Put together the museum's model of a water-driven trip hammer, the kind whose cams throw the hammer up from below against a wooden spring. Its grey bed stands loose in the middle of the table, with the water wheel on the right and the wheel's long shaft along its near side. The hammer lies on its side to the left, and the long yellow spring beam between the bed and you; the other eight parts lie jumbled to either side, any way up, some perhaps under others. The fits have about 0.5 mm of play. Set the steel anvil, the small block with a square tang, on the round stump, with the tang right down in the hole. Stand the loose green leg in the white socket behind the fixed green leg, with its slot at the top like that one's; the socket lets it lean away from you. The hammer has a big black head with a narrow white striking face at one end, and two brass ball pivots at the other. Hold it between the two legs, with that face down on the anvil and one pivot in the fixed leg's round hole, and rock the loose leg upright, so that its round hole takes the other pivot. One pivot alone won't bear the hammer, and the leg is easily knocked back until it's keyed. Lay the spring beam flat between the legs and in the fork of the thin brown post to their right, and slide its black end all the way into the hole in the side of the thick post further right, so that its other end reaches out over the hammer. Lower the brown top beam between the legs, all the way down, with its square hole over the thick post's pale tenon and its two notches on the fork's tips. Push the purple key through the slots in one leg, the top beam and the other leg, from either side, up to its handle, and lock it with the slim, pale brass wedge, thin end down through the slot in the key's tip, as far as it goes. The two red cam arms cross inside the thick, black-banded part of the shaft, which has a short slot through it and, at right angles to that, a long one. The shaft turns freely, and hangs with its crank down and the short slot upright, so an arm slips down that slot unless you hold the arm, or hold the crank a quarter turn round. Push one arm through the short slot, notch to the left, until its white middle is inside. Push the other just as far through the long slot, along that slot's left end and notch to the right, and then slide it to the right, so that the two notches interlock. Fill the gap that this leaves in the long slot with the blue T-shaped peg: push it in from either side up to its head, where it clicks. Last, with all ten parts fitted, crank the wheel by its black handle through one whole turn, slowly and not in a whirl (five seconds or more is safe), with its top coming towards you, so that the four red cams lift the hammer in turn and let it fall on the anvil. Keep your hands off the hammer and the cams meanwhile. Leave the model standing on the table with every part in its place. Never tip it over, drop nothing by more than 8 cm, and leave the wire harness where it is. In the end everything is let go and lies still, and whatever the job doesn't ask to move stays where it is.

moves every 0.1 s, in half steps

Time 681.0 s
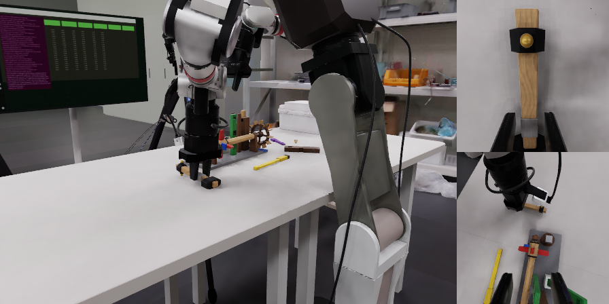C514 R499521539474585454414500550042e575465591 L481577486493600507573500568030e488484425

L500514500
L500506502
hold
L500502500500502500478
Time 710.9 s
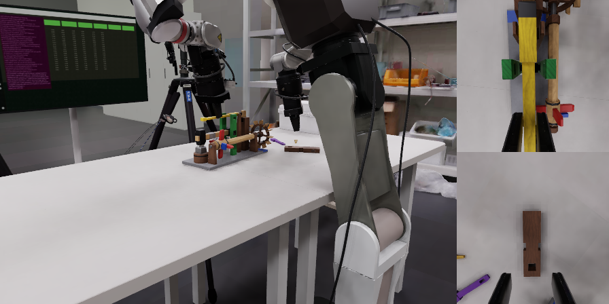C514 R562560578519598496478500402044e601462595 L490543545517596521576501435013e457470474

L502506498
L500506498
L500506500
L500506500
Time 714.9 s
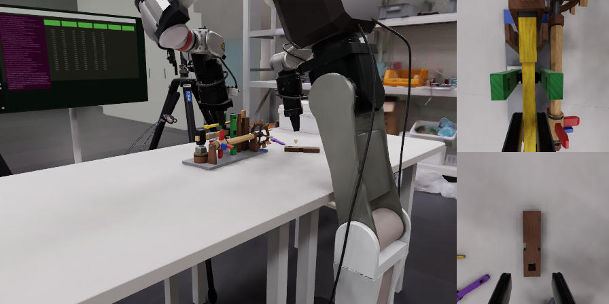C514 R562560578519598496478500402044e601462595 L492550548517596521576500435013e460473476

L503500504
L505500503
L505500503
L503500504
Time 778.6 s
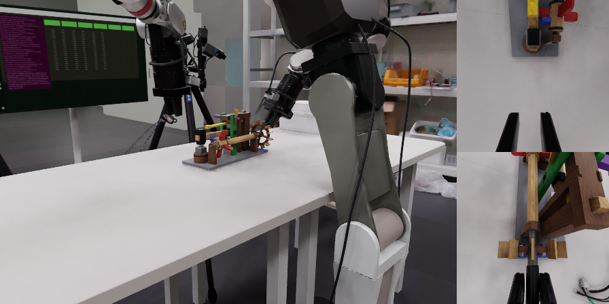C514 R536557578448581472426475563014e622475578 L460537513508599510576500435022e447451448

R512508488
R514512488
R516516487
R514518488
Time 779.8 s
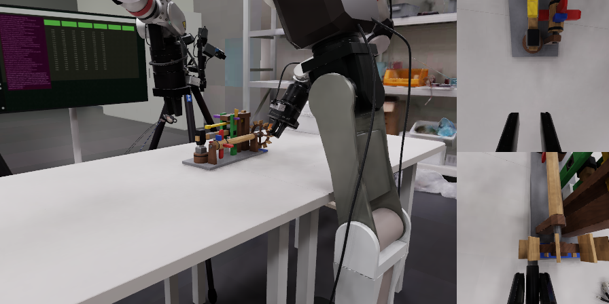C514 R540566574449581472426475563014e622478574 L460537513508599510576500435022e447451448

R497518505
R495518505
R493518507
R491516507
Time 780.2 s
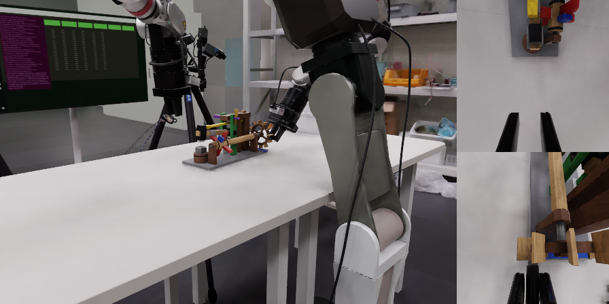C514 R540569575449581472426475563014e620480573 L460537513508599510576500435022e447451448

R489516510
R487514510
R487512510
R488510512
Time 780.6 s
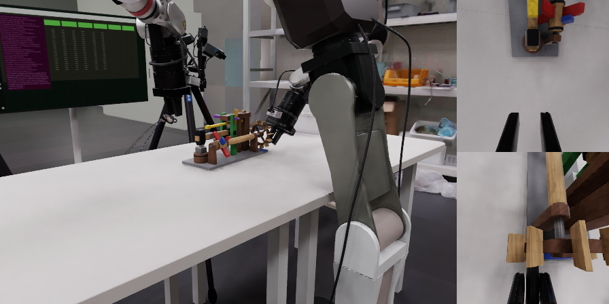C514 R538572577449581472426475563014e616482573 L460537513508599510576500435022e447451448

R486508512
R486508512
R484506515
R484504515
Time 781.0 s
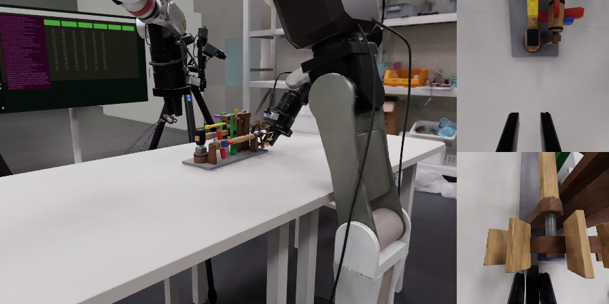C514 R535574579449581472426475563014e613483573 L460537513508599510576500435022e447451448

R484502515
R484500515
R484498513
R489498510
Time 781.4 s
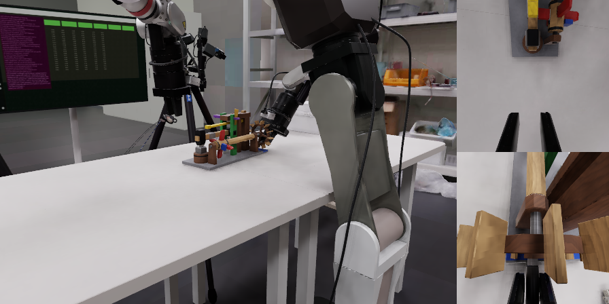C514 R532574581449581472426475563014e610483574 L460537513508599510576500435022e447451448

R497498505
hold
hold
R498500502500500500516
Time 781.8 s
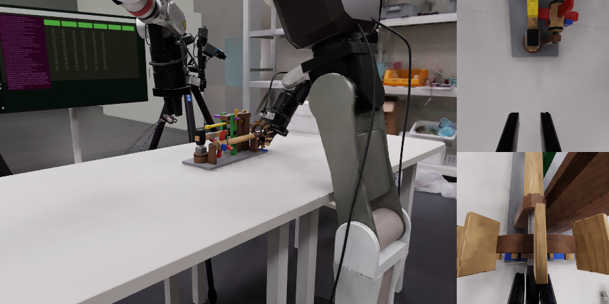C514 R532574581449581472426475563017e609483574 L460537513508599510576500435022e447451448

R498500502500500500516
R498500500500500500511
hold
hold
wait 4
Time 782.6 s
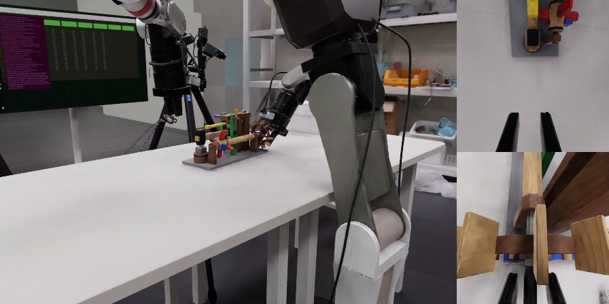C514 R532574581449581472426475563029e610483575 L460537513508599510576500435022e447451448

R515478508500500500517
R529454516500500500517
R540444522500500500523
R539446518500500500515
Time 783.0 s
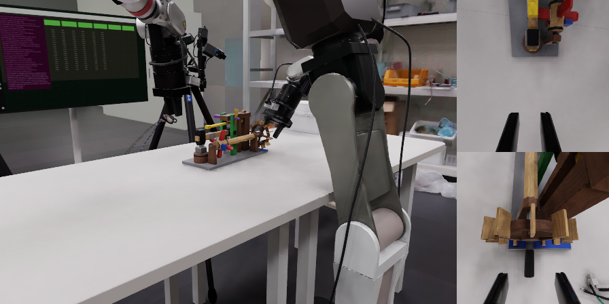C514 R537565585448581472426475563055e617478577 L460537513508599510576500435022e447451448

R539446518500500500508
R539446518
R524468512
R510492502
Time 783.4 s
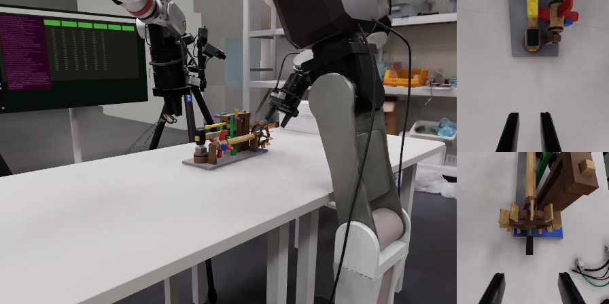C514 R543556588448581472426475563059e623472580 L460537513508599510576500435022e447451448

R503500495
hold
hold
hold
hold
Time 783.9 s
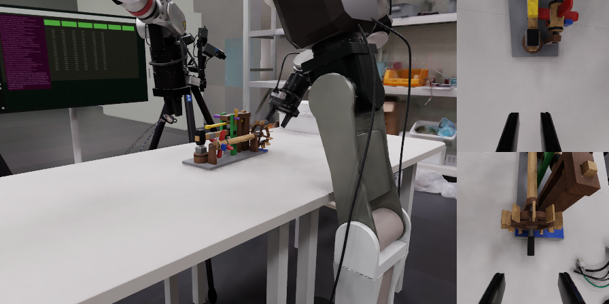C514 R543556587449581472426475563059e624472579 L460537513508599510576500435022e447451448

hold
hold
hold
hold
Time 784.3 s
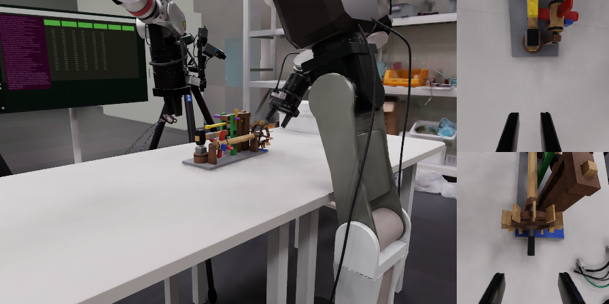C514 R543556587449581472426475563060e624472579 L460537513508599510576500435022e447451448

hold
hold
hold
hold
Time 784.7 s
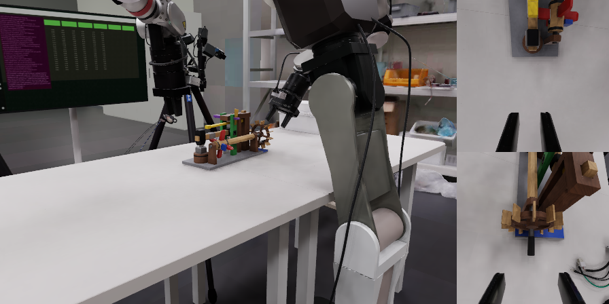C514 R543556587449581472426475563060e624472579 L460537513508599510576500435022e447451448

hold
hold
hold
hold
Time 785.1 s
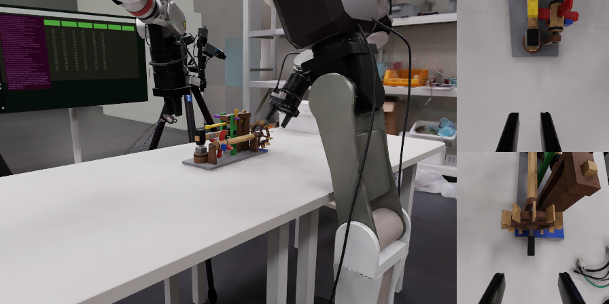C514 R543556587449581472426475563060e624472579 L460537513508599510576500435022e447451448

done
